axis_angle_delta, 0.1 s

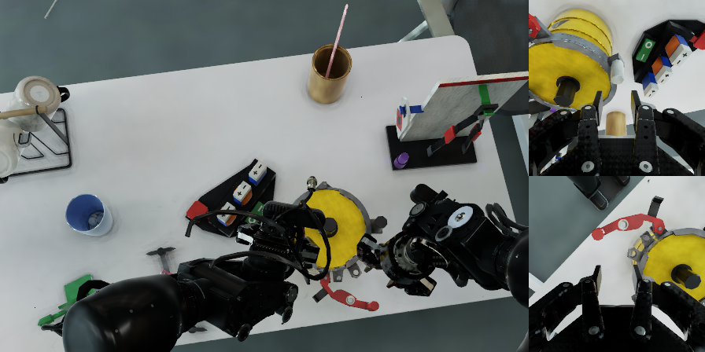R 262 -200 205, -6 12 -99, 70 72 5, 43. L 358 -40 209, 39 -17 -91, 41 91 0, 35. Camera 184 16 1219, 27 -4 -96, -14 -99 0

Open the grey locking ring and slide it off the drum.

right position: 2.2 -0.5 0.1; rotation: -0.17 -0.21 0.96 9.4; gripper: 4.4
left position: 0.0 0.0 0.0; gripper: 3.6
